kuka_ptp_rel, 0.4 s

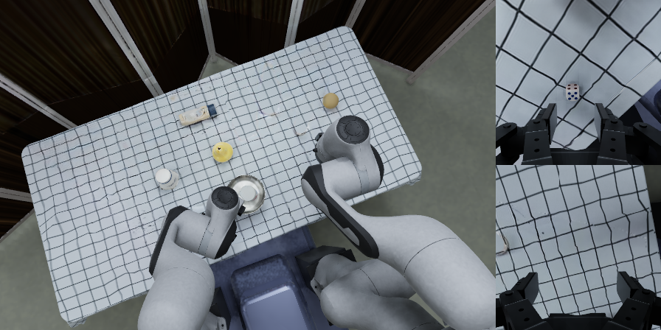R joints 3 -27 -12 -159 -7 133 57, 360 -304 203, 1 0 -100, -97 26 -1, 74. L joints -14 1 -20 -156 9 139 -31, 277 83 65, -19 24 -95, -82 -58 2, 36. Camera 230 -14 1199, 20 -8 -98, -36 -93 0

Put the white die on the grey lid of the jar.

R: GRIP(73.8)
L: PTP_REL {A1 0.84, A2 0.01, A3 -0.81, A4 0.12, A5 0.06, A6 -0.24, A7 -0.31}
L: GRIP(36.5)
